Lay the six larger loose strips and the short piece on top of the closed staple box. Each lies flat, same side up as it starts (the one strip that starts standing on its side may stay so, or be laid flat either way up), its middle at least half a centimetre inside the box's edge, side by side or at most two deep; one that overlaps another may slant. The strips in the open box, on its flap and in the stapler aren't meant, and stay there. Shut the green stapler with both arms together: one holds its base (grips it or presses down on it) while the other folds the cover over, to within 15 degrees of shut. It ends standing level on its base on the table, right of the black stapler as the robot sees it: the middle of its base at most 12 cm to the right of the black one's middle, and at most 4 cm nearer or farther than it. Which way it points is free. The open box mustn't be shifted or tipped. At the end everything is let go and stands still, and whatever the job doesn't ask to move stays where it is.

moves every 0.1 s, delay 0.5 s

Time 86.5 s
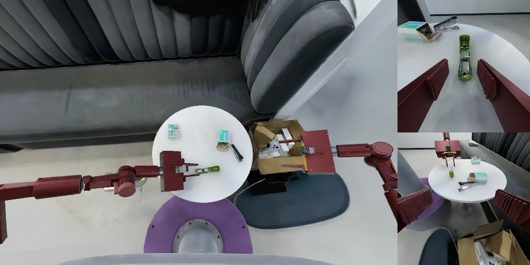C569 R578675297412547507508500600093e643624203 L492699284586550511513499401039e349620249 E500569

L500500500500500500461
L500500500500500500475
L500500500500500500475
L500500500500500500475
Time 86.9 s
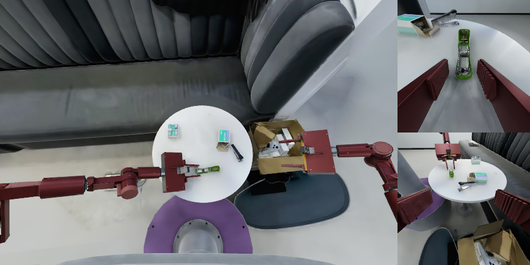C569 R578675297412547507508500600093e643624203 L493702283586550511513500401039e350620250 E500569

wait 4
R494501498500500498493 L500498500
R487503497500499497493 L500496500500500499490
R476507494500497494479 L500497500500500495490e500484530
R467510493501496492481 L499498500501500491490
R457512491501494490468 L497497503502500489490
R450514489500493488472 L498497502503501488490
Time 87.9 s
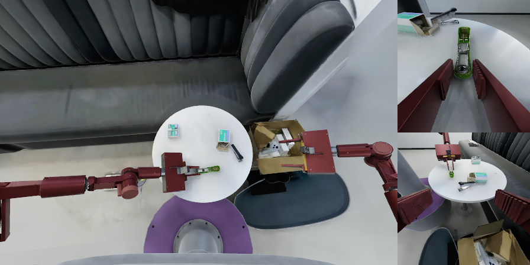C569 R577675297413548507507499600089e643624203 L493703284586550511513500401026e351619254 E500569

R448514489501494488465 L499499501502501491490
R447514488501493487471 L500499499501500494490
R452517490501494489478 Le501503497
R457519493501495491485
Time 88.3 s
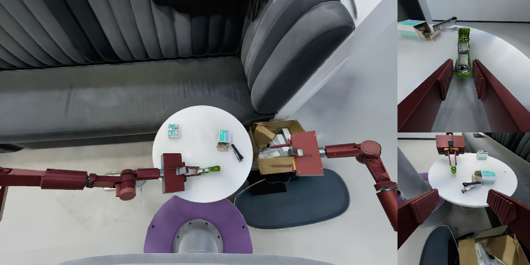C569 R564680293419558502502499600053e640626204 L492701283591539512513499401026e353615263 E500569

R464522495500497494500
R469525497501498497500
R477521497500499498500
R484515497
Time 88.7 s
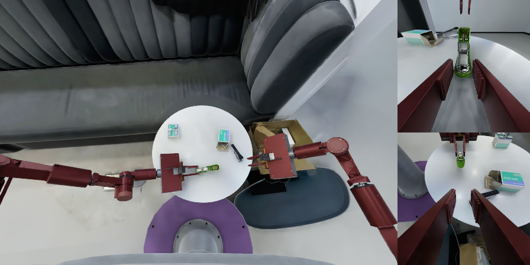C568 R550687289431572496492498600010e640633209 L500701284595530512513500401026e364614268 E500569

R488509499
R491506499
R495503499
hold
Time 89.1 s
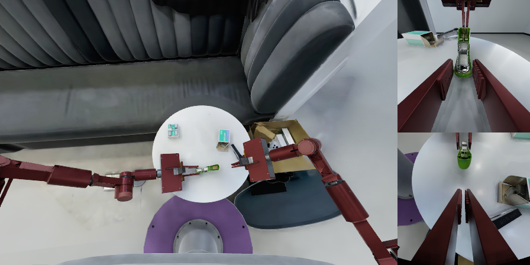C569 R528697287436577493489499599004e623637213 L492700284595530512513500401026e355613267 E500569

hold
hold
R494505500
R488509500
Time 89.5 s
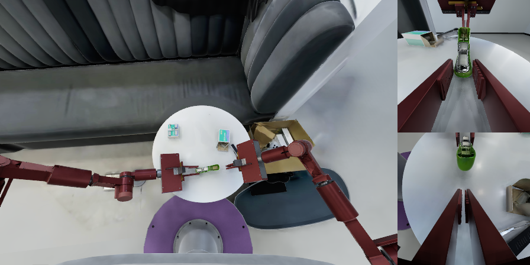C569 R526699286436577493489500599004e621638214 L492700284595530512513500401026e355613267 E500569

R484507499
R483505499500501500500
R484503499
R485500498
R490494498
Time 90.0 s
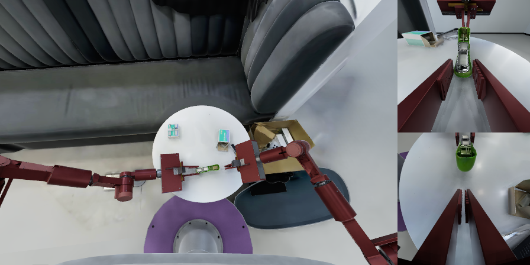C569 R523701286436577493489500599004e619639214 L492700284595530512513500401026e355613267 E500569

R494489499
R495486500
R496485500
R493485499
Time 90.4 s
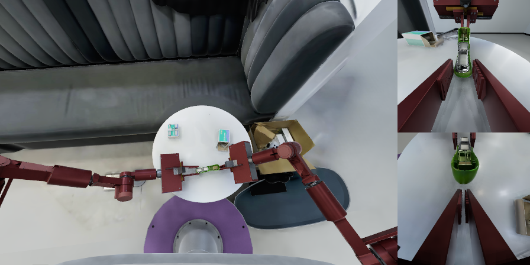C569 R516702286436577494490499599004e615640215 L492700284595530512513500401026e355613267 E500569

R491485499
R488486499
R486489499
R483492498
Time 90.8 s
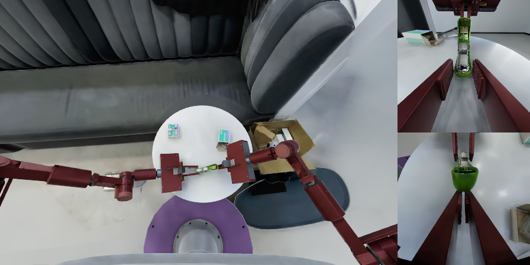C569 R514697286436577494490499600004e613640216 L492701284595530512513500401026e355613267 E500569

R482495498
R482496498
R482497498
R482498498
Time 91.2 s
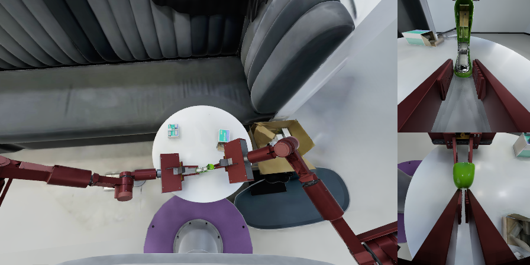C569 R508691286436577495490499600004e610641217 L492701284595530512513500401026e355613267 E500569

R481499498
R484500498
R487501499
R491503499
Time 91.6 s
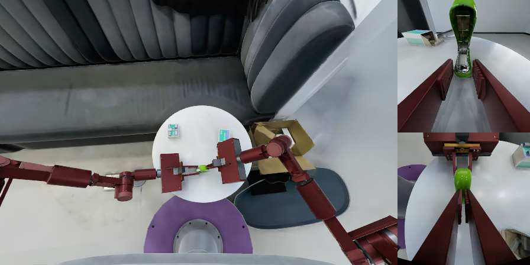C569 R501689285436577495490499600003e606642219 L492701284595530512513500401026e355613267 E500569

R493504499
R495505500
R497504500
R498504499
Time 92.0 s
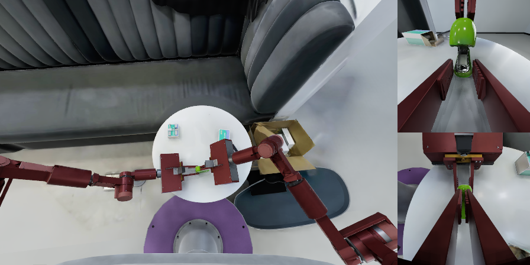C569 R494689283436577494490499599003e602643220 L492701284595530512513500401026e355613267 E500569

R498504499
R498502500
hold
R505495501
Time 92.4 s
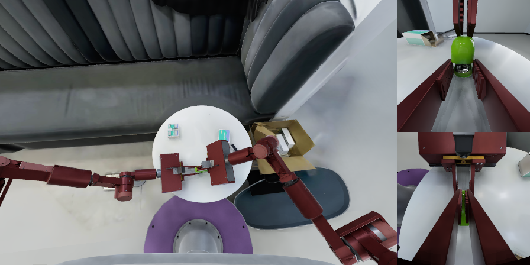C569 R493691283436577494490500600003e600643220 L492701284594530512513500401026e355613267 E500569

R511490501
R513488501
R513488501
R508493501
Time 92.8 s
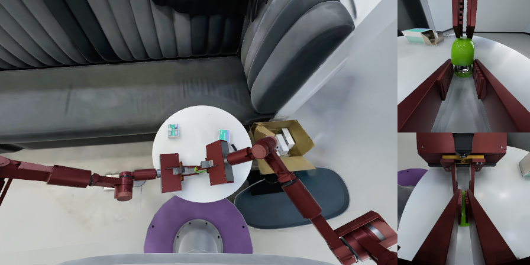C569 R492691284436577494490500600003e600643220 L492701284594531513513500401026e355613267 E500569

R503498501
hold
hold
R500503499501500497507 L500501500500500503490
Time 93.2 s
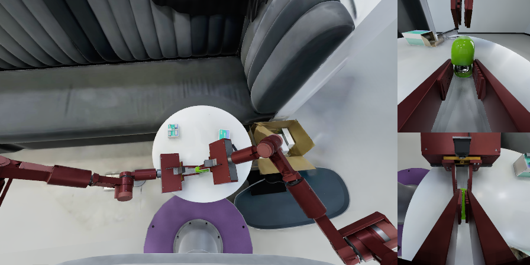C569 R497687284436577495490499599003e602643220 L492701284595530512513500401026e355613267 E500569

R500505499501500495507 L500502500499500506490
R499507499501500492515 L501503500498500510490
R499509500501500489513 L501504500498500513490
R498509500501499489517 L501503500498499510490
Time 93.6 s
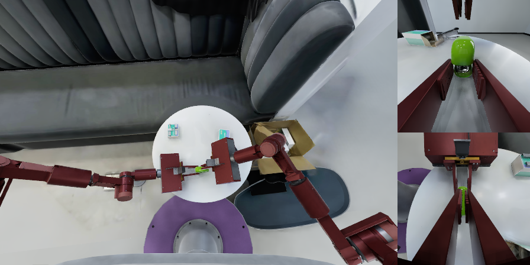C569 R497686284436577495490499599003e603643220 L492701284595530512513500401026e355613267 E500569

R498509500502499489514 L500502500497499508490
R499507500502499491510 L500503497498500505490
R499505500501500494507 L500504497
R499503500 L500503498500500500515
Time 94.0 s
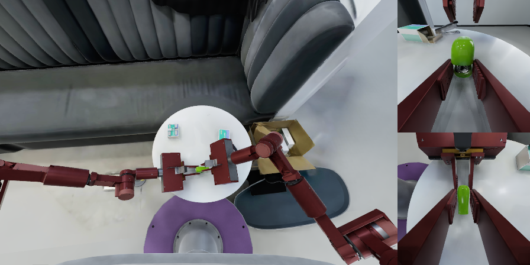C568 R506690284446584496491499600022e609644223 L501702285589543512512501401025e361616262 E500569

L500501500500500500515
L500500500500500500509
hold
hold
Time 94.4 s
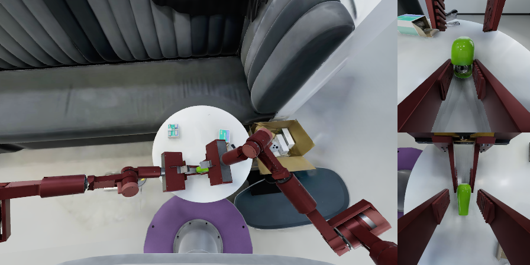C569 R497693284458590497490498599042e596643227 L493703283586550511513499401028e351620251 E500569

hold
L496497499
L491495499
L488493499
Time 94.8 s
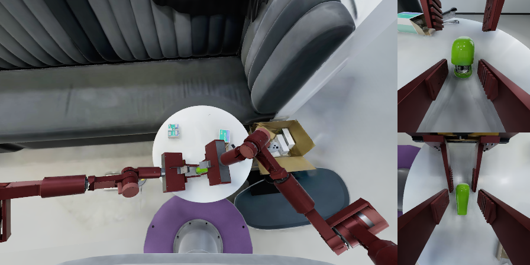C569 R497693284458591497490498599042e595643228 L493703283586550511513500401041e350620251 E500569

L487492499
L481488498
L477485498
L473484498
L472483498
L478486499
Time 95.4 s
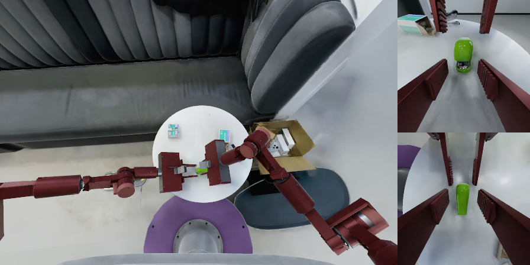C569 R497693284458591497490498599042e595643228 L487699283586550511513500401041e345616250 E500569

L485491500
L493496500
L498499501
hold
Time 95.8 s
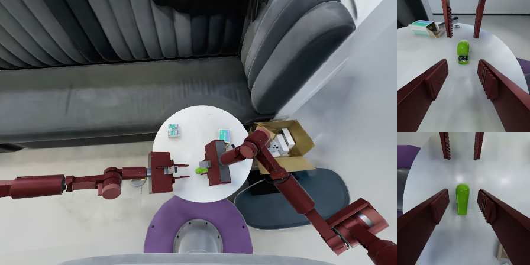C569 R497693284458591497490498599042e595643228 L477692281586550511513500401041e337609251 E500569

hold
hold
R499505499500501500500
R497511498500502500500
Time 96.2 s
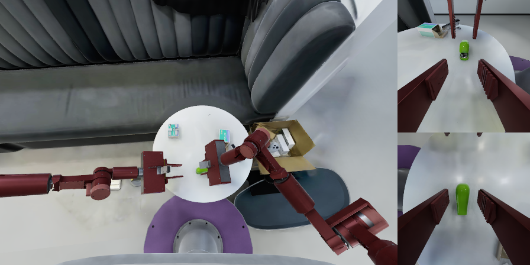C569 R497693284458591497490498599042e595643227 L474691281586550511513500401041e334605252 E500569

R496514498499503500500
R495515498499504500500
R494515498
R494514499
R495511500
R496508499
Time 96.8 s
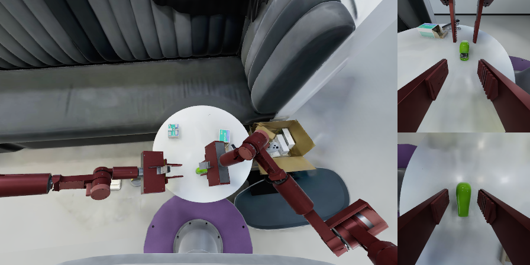C569 R496697283458591498493499600042e595644226 L474691281586550511513500401041e334605252 E500569

R497506499
R497505500
R499502500500499500460
R500500500500499500460
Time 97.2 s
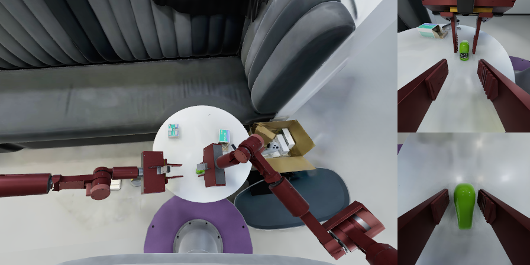C569 R494703283458591498495500600042e593644225 L474691281586550511513500401041e334605252 E500569

R500501500500500500475
R500501500500500500475
R500500499500500500475
hold
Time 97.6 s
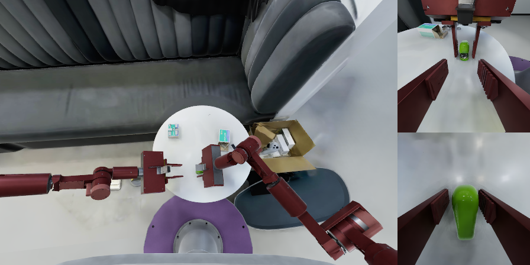C569 R493704283458591498494500600027e592644225 L474691281586550511513500401041e334605252 E500569

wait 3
R500494500
R501488501
R510483506500507500490
R518479511500513500490
R527480516500519500490
R533480519501524500490
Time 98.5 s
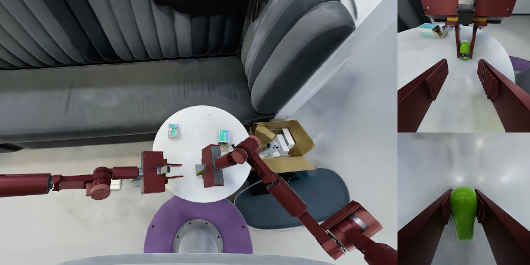C569 R493703283458591498494499600027e593644224 L474691281586550511513500401041e334605252 E500569

R536487520501529500490
R536494520500533500490
R538498519499533500490
R538497521500532500490
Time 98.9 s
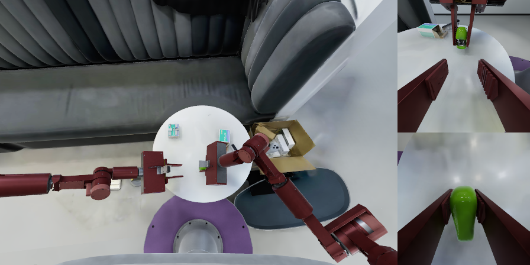C569 R501694289458590508517499598027e595644219 L474691281586550511513500401041e334605252 E500569

R541498523500531500490
R542499523500529500490
R543500524500529500490
R543500524500530500490
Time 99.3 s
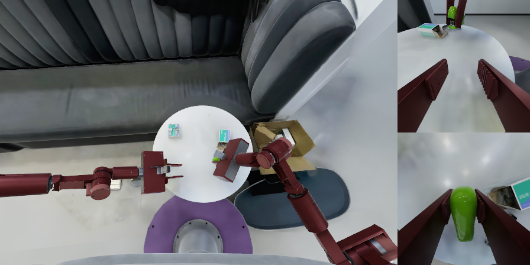C569 R518691298467591526562499579027e597643209 L474691282586550511513500401041e334605252 E500569

R540500522500528500490
R537501521500525500490
R525507514500517500490
R514513508500509500490
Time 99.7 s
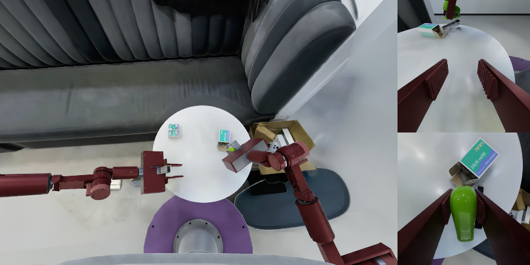C569 R536691308482591538590500543027e593643203 L474691282586550511513500401041e334605252 E500569

R509517505500505500490
R506518503
R502515501
R501510500
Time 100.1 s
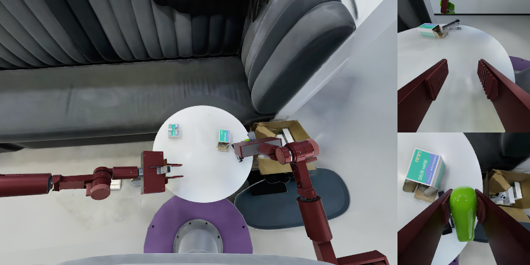C569 R550692315495591542599500512027e589643201 L474691282586550511513500401041e334605252 E500569

R500505500
hold
hold
hold
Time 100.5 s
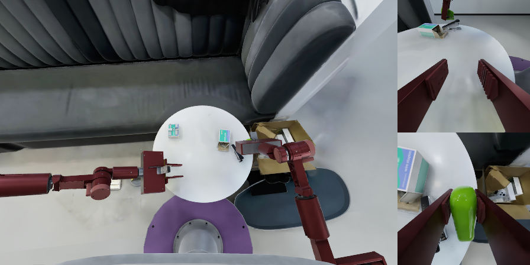C569 R551698317496591542600500509027e588643201 L474691282586550511513500401041e334605252 E500569

R499503500500501500490
R498506499
R497507499
R497506499
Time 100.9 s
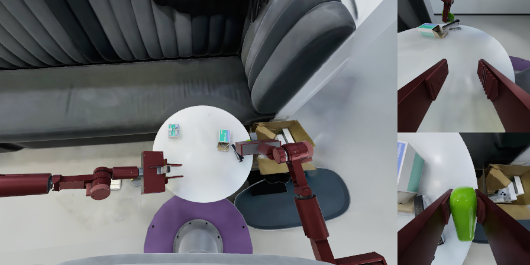C569 R552700317497591542600500509027e588643201 L474691282586550511513500401041e334605252 E500569

R498505499
R499504500
R500504500
R500504500
R500503500500500500515
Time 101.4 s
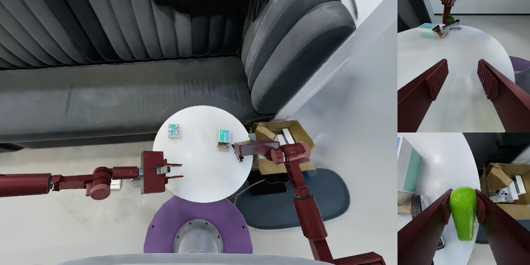C569 R551702316497591542600500509027e588643200 L474691282586550511513500401041e334605252 E500569

R500501500500500500515
R500500500500500500508
hold
hold
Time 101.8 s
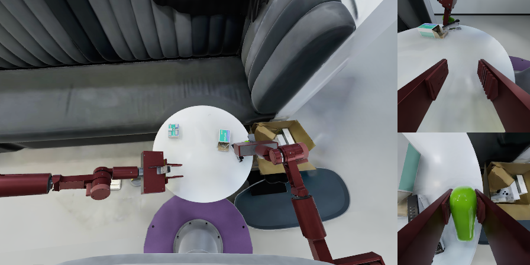C569 R550704317497591542600500509030e588643200 L474691282586550511513500401041e334605252 E500569

hold
hold
hold
hold
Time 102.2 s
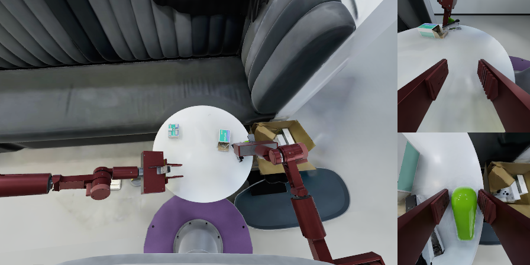C569 R550704317497590542600500509042e588643200 L474691282586550511513500401041e334605252 E500569

hold
R500495497
R500490494
R501484492
R501479490
R502471487
R502465484
R515469489
R528476495
R536485501
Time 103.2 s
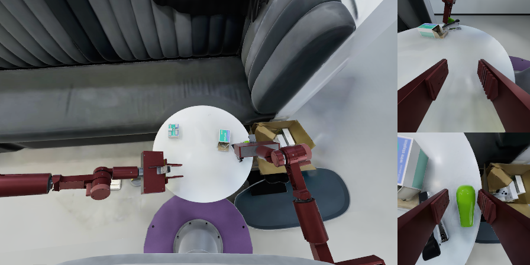C569 R550695313496590543600500508042e588642197 L474691282586550511513500401041e334605252 E500569

R537492505
R529495504
R519496503
R509498501
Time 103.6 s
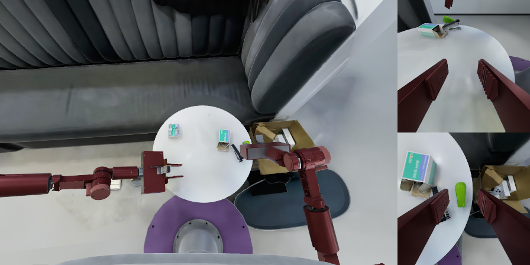C569 R557684309497590543600500508042e591641195 L474691282586550511513500401041e334605252 E500569

R503500500
hold
hold
hold
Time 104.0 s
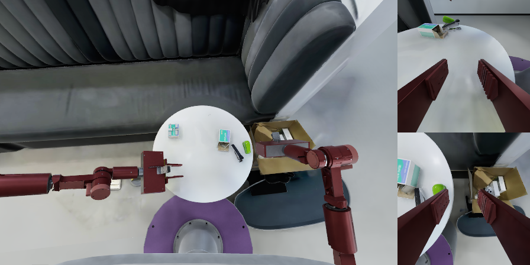C569 R569682311497590543600500508042e597641195 L474691282586550511513500401041e334605252 E500569

hold
hold
hold
hold
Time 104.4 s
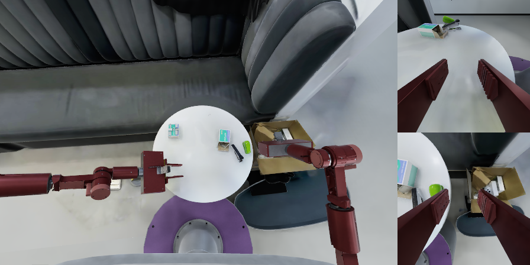C569 R570681311497590543600500508042e598641195 L474691282586550511513500401041e334605252 E500569

hold
hold
hold
hold
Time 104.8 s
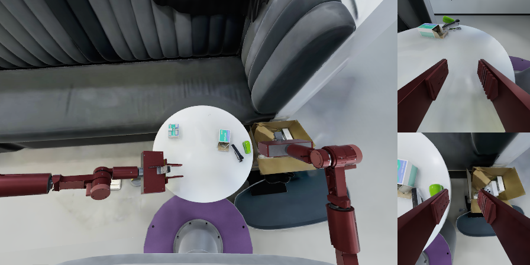C569 R570681311497590543600499508042e598641195 L474691282586550511513500401041e334605252 E500569

hold
hold
hold
hold
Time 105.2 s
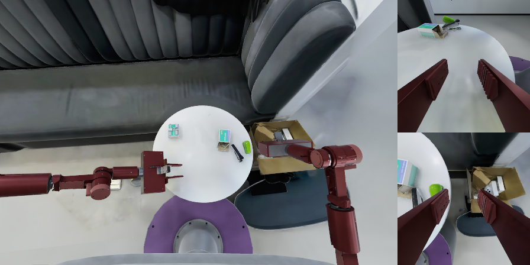C569 R570681311497590543600499508042e598641195 L474691282586550511513500401041e334605252 E500569

done
